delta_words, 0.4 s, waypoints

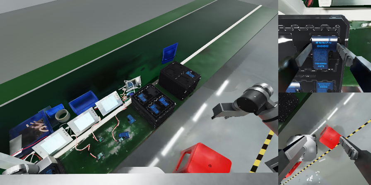R 444 666 351, 0 99 15, 100 0 2, 67. L -518 855 122, -15 98 15, 73 1 68, 50. Base. Camera 938, -1 78 63, 100 1 0

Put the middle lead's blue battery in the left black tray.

R right 0 tipaway 0 close 1 L down 5 away 4 tipaway 0 close 12
